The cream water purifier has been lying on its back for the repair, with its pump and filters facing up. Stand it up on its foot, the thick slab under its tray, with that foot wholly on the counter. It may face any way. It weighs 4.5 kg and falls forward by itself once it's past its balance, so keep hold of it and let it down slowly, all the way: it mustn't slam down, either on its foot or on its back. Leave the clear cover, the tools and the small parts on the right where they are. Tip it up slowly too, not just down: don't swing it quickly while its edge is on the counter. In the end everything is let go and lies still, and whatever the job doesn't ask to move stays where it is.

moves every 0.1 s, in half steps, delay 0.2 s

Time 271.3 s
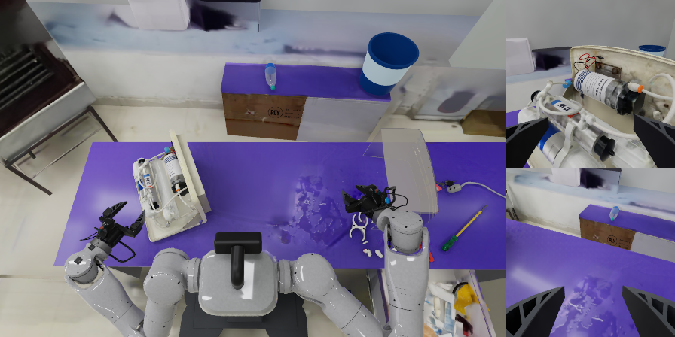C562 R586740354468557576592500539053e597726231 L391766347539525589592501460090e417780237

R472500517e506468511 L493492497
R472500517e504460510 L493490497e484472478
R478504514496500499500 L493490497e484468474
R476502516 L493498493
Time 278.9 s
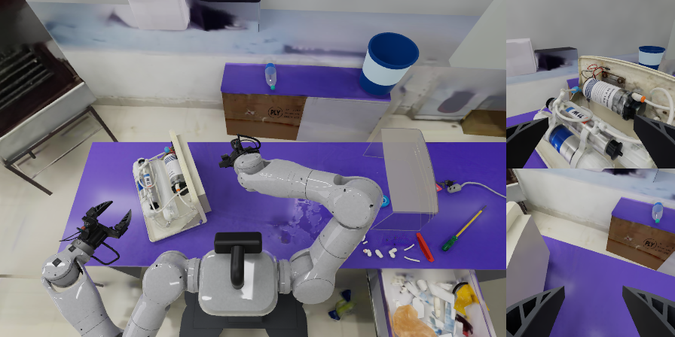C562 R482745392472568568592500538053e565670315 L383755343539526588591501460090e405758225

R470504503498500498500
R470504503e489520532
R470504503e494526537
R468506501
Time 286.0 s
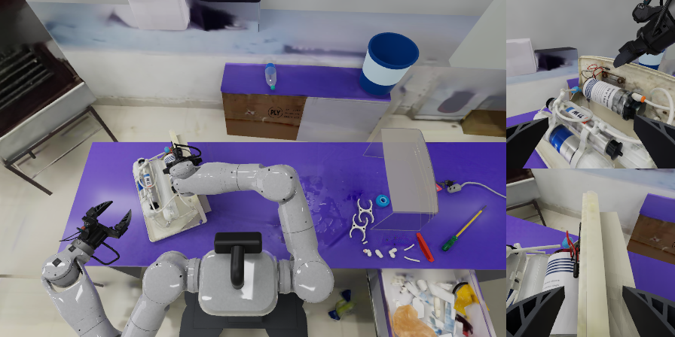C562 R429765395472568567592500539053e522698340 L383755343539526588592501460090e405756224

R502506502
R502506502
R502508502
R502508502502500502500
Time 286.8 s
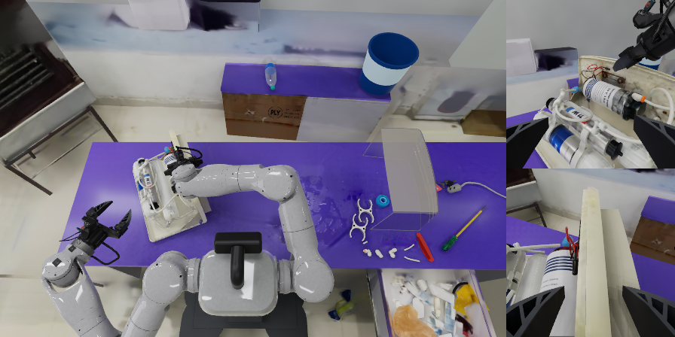C562 R429767395471567568592500539053e522700341 L383755343539526588592501460090e405756224

R502502500500500500462
R502502500500500500481
R498502498500500500485
R498502498500498500485
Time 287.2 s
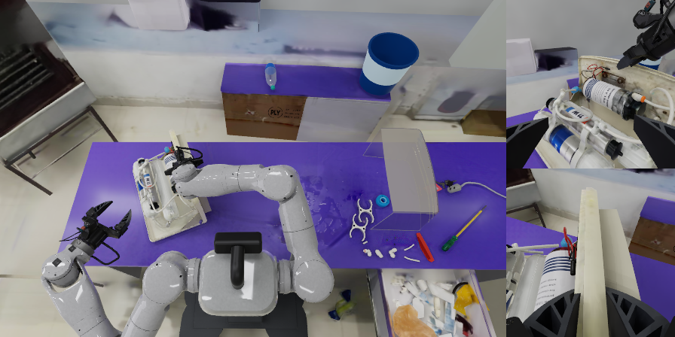C562 R429767396471567569592500539016e522700341 L383755343539526588592501460090e405756224

R500502500500498500485
R500502498
R500502498
R500502498
R500502498
R506510499
R514518500
R520520501498500500490
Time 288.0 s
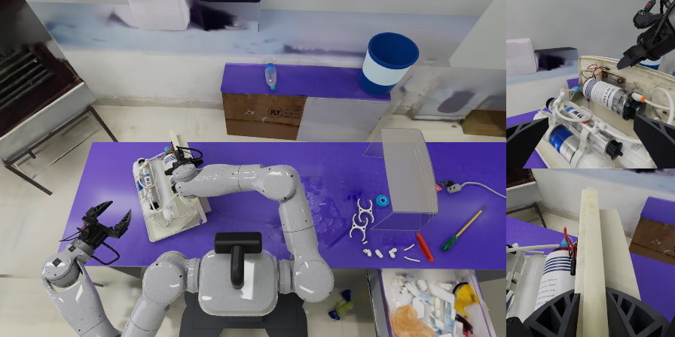C562 R429767396470566569592501539016e523700342 L383755343539526588592501460090e405756224

R527524502496502503490
R531524503493502505490
R535524507489500508490
R540526508489502510490
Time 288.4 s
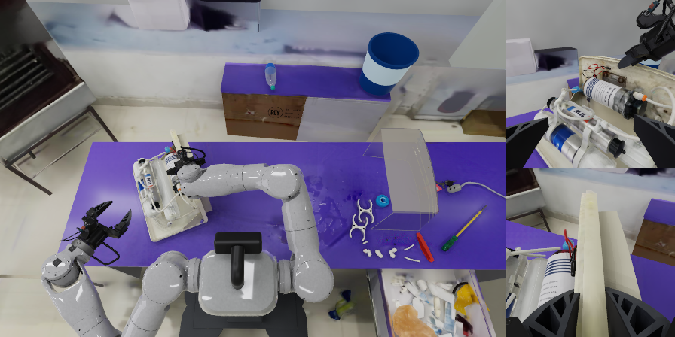C562 R431767396467565569592505540017e527700343 L383755343539526588592501460090e405756224

R539526506491502507490e539494504
R535526505493502505490e528490500
R535526505492502503490
R537528506490500504490
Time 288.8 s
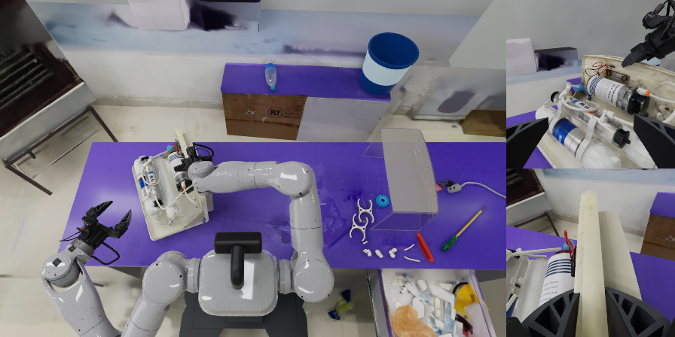C562 R436768399461564566591515539017e535699344 L383755343539526588592501460090e405756224

R540528508491500506490
R535526505492502503490
R535526505492502503490
R535526505493500505490
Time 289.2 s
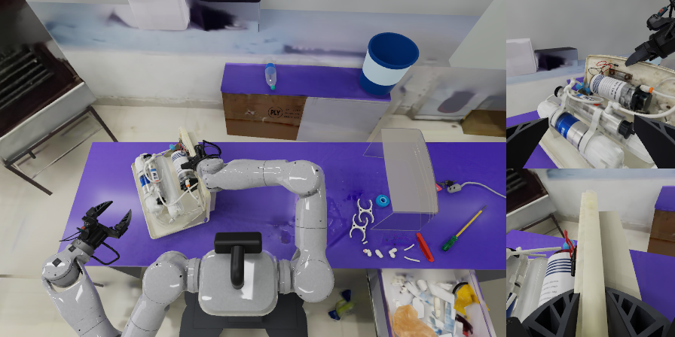C562 R440769401456563564589523539017e542700345 L383755343539526588592501460090e405756224

R537526506493502507490
R531524503493502505490
R529524504492500503490e522496497
R533526505493500505490e524496496
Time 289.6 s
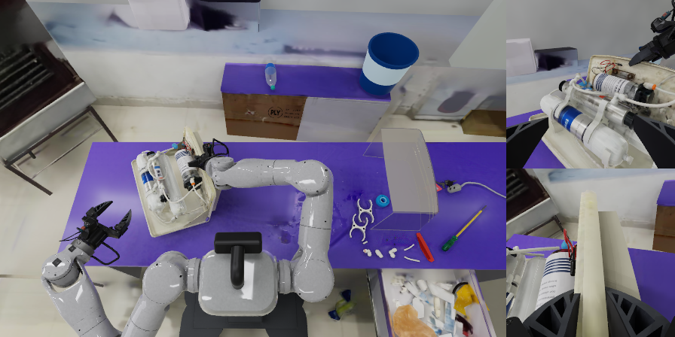C562 R445770403452562562588530538016e549701346 L383755343539526588592501460090e405756224

R537526504493502505490
R531524503494502501490
R531524505494500501490
R533526505494500503490
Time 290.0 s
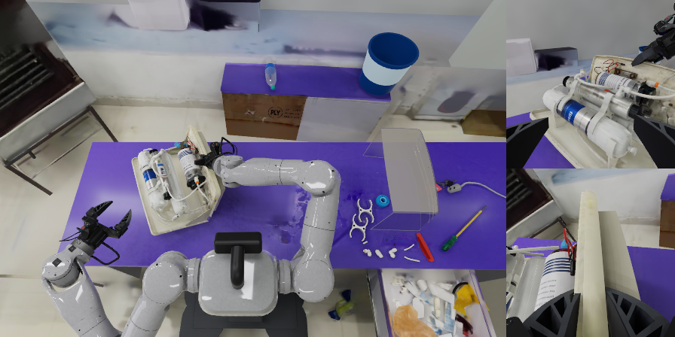C562 R450771405448561560585536537016e554701345 L383755343539526588592501460090e405756224

R538528508
R533526507496502499490e512496496
R534528509496502499490e511494494
R538530508496502501490
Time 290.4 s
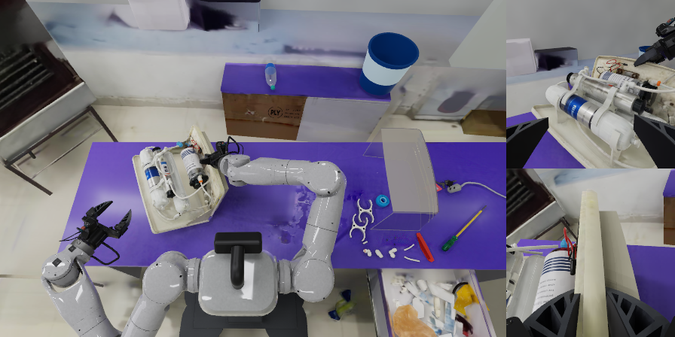C562 R453773406445559559583541537016e558703345 L383755343539526588592501460090e405756224

R540530510494502501490
R533528507
R532530509496502499490
R536532511496502501490
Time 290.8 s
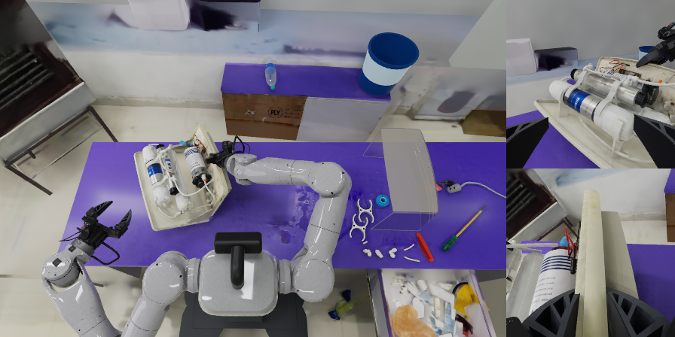C562 R458775408442558557582544537017e562703344 L383755343539526588592501460090e405756224

R540536512494504501490e514500496
R536532511496504499490e505494495
R536534511495504497490
R538536510496504499490
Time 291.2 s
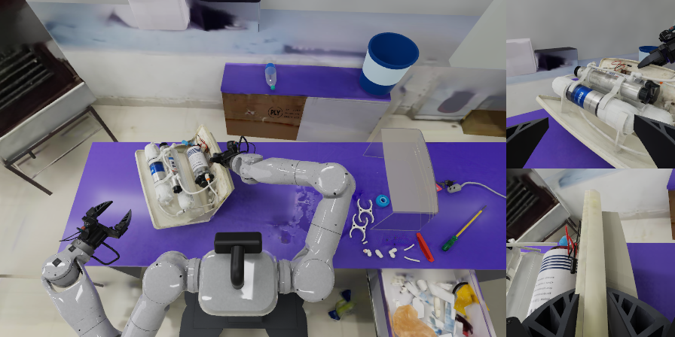C562 R461777409440557556579549537018e565704344 L383755343539526588592501460090e405756224

R540540512494504499490
R536538511494504499490
R534534509496502499490
R534534509496502501490e504498497
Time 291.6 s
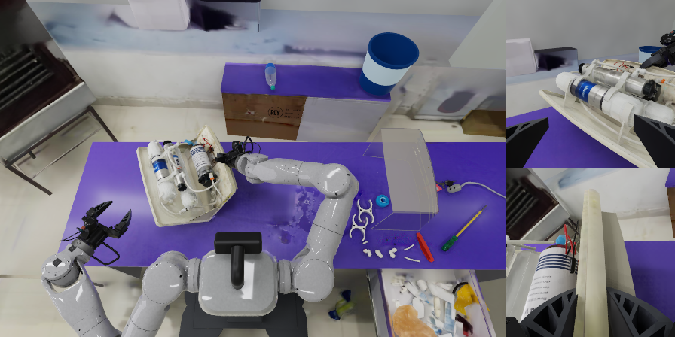C562 R465780411438556556578551535019e567705343 L383755343539526588592501460090e405756224

R538536510494502501490e504496497
R530530507
R532532507495504497490
R538536510494504501490
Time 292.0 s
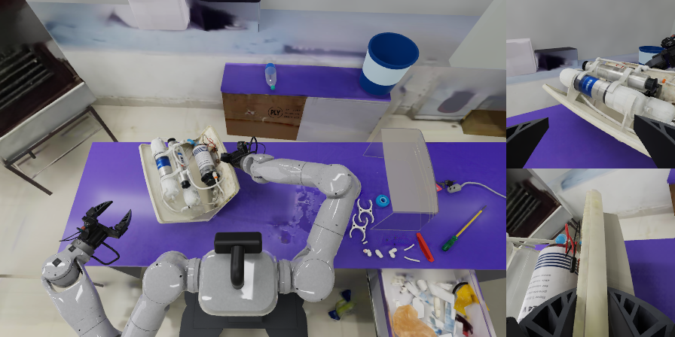C562 R468783412435554554576555535020e568706343 L383755343539526588592501460090e405756224

R545542513492504501490
R538538510493504497490e502500500
R538538510495504497490e498498500
R542542512495504497490
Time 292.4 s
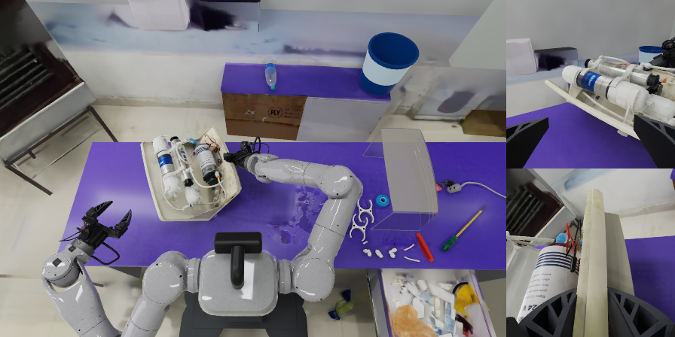C562 R471785413432552553573559535020e570708343 L383755343539526588592501460090e405756224

R545546513493506497490
R538542512495506495490
R536542511495504497490
R534540509494502501478
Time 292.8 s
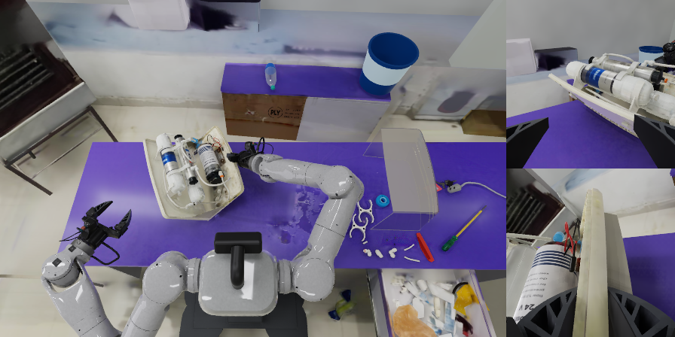C562 R475788415431551552571562533022e571709343 L383755343539526588592501460090e405756224

R534540509494504501478e497508505
R534542511494504501478e493506505
R532544509496502499490
R528540508496502501490
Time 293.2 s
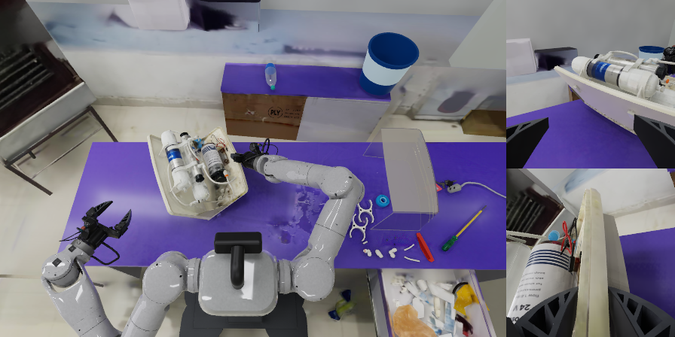C562 R479792417429549551568566531024e572711343 L383755343539526588592501460090e405756224

R526538508494502501490
R523536506494502503490
R519532507
R517532505496500503490e487510508
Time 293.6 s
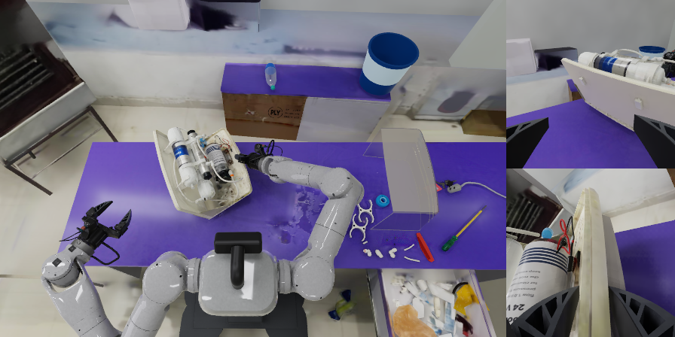C562 R483797418428548551566569529027e572714344 L383755343539526588592501460090e405756224

R517532505497500505490e485512508
R515530506496500503490
R513530506496500503490
R511528504496500503490
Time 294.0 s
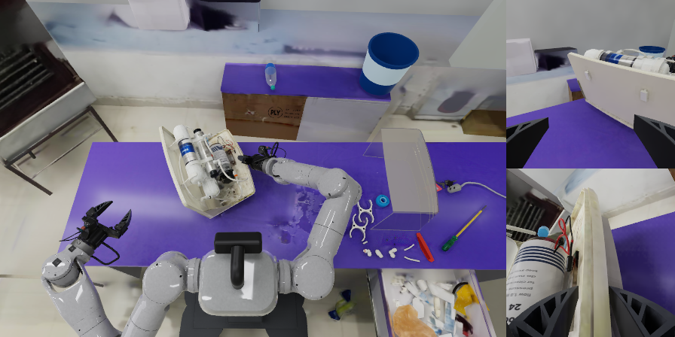C562 R486802420426545550563572528028e572718344 L383755343539526588592501460090e405756224

R511526504496500503490
R507518503
R504516501498500502490e487506506
R504516501499500504490e485506506
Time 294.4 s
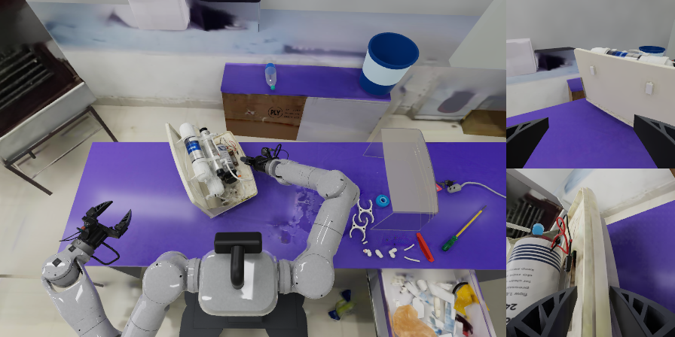C562 R489807421425544549561575526030e571722345 L383755343539526588592501460090e405756224

R505516503
R503516504500498502490
R502514502
R500508502498500502490
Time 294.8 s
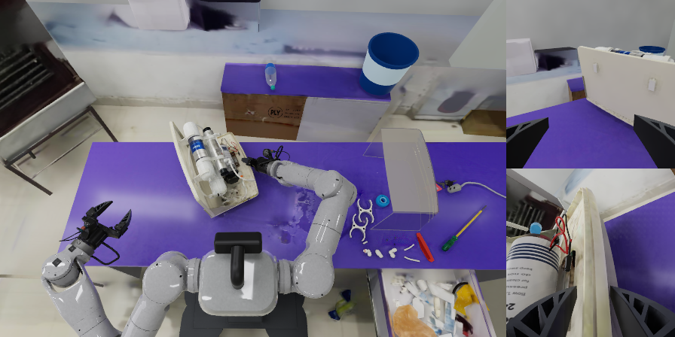C562 R490811421424543549559577525031e570724346 L383755343539526588592501460090e405756224

R498506502
R500506502
R498506502
R498504500500498502490
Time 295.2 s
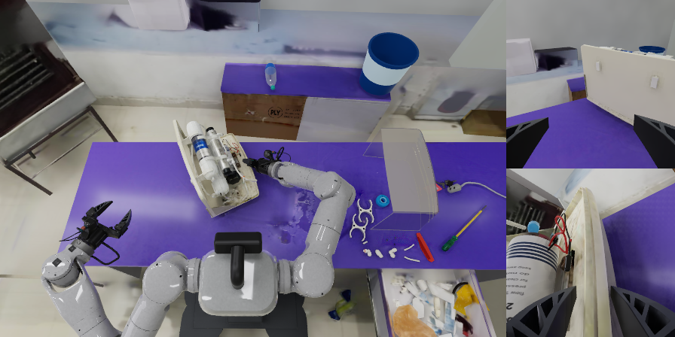C562 R491813421423542549558578524032e569727346 L383755343539526588592501460090e405756224

R498504500
hold
R496500503500498502490
R496502503
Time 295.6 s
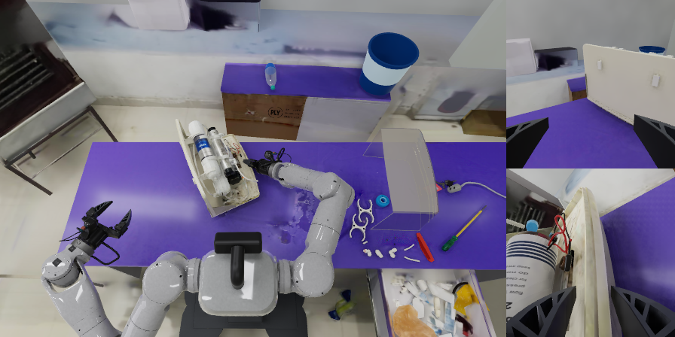C562 R491815421423542548557579523032e569728346 L383755343539526588592501460090e405756224

R496502503
R496502503500500502490
R496500503
R496500503
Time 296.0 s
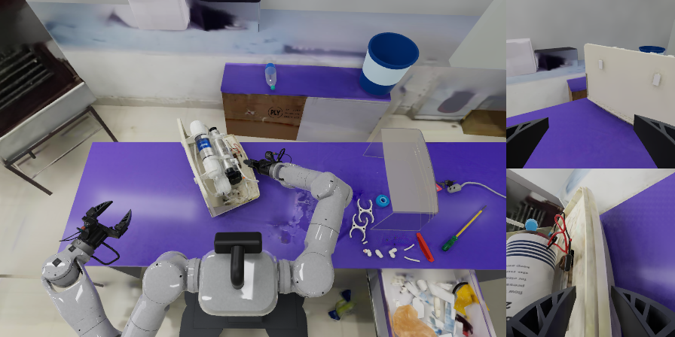C562 R492816421422541548556579523032e567729347 L383755343539526588592501460090e405756224

R496500503
R496500503
R496500503500498502490
R496500503
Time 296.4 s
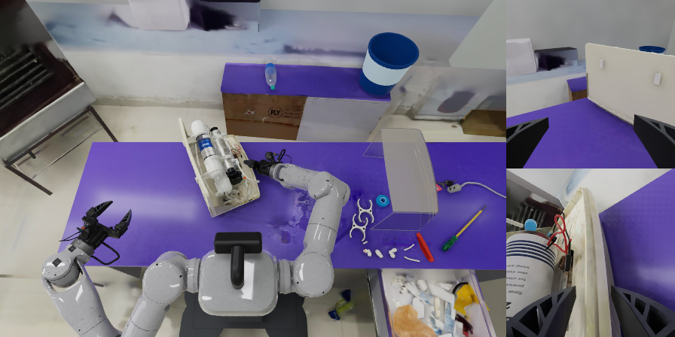C562 R492817422422540548556580522033e565729348 L383755343539526588592501460090e405756224

R496498503
R496496503
R494496503
R494496503
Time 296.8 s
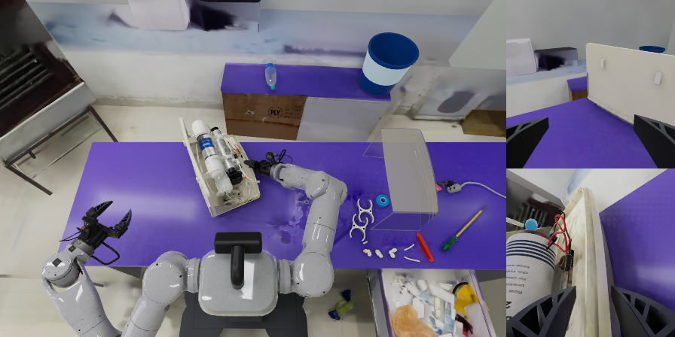C562 R492818422421539548554581523032e563729348 L383755343539526588592501460090e405756224

R496496503
R496496503
R494496503
R494496503
R496496501500500500522
R496496503500500500522
R496496503502500500517
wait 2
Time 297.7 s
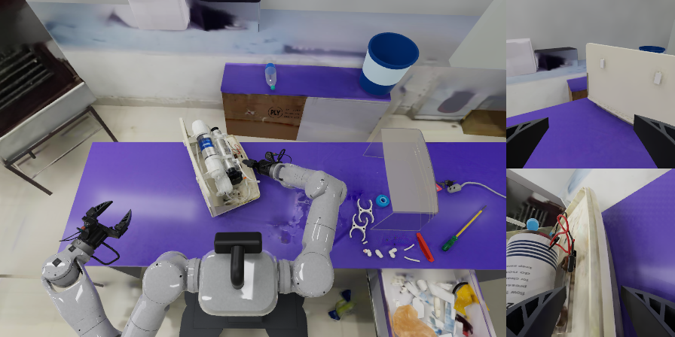C562 R492817422421539547554581523051e563728348 L383755343539526588592501460090e405756224

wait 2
R532474499
R564448496
R585434499
R582432493e573450462
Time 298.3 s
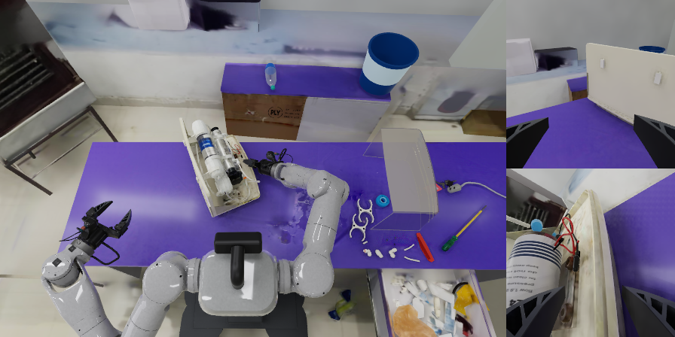C562 R495814421421539547554581524052e566725347 L383755343539526588592501460090e405756224

R568430493e569456461
R556428497
R528458498
R512490498
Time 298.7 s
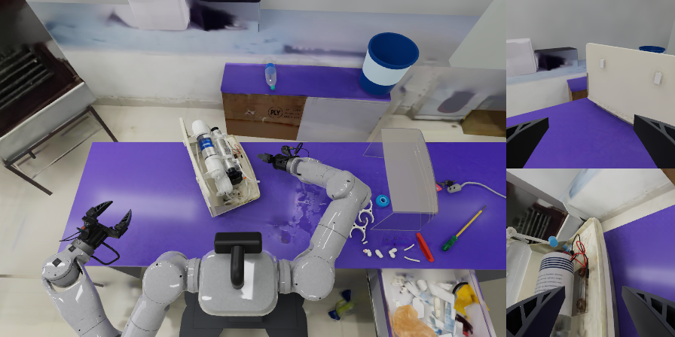C562 R510800420421540548555580523052e578715341 L383755343539526588592501460090e405756224

R501504496
hold
hold
hold
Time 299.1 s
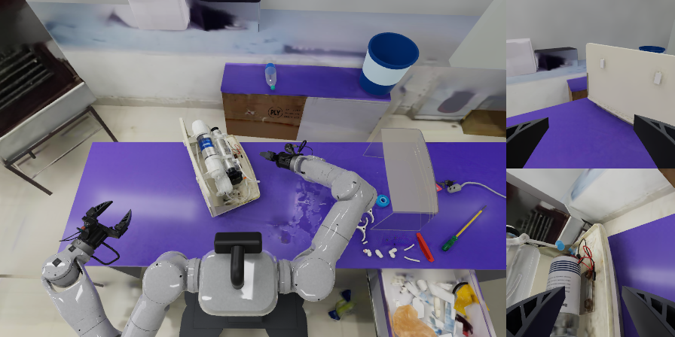C562 R512796420421539548554580524052e580712339 L383755343539526588592501460090e405756224

hold
hold
hold
hold
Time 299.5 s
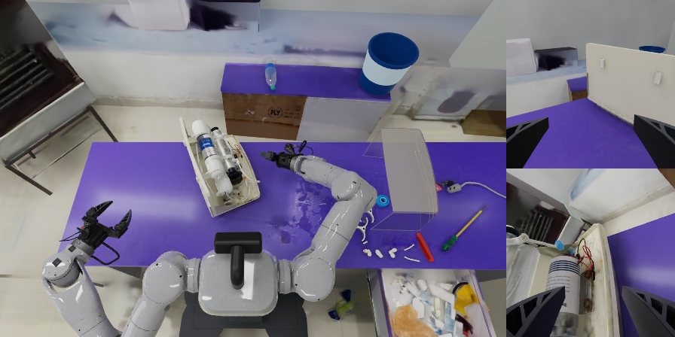C562 R512796420421539548555580523052e580712339 L383755343539526588592501460090e405756224

hold
hold
hold
hold
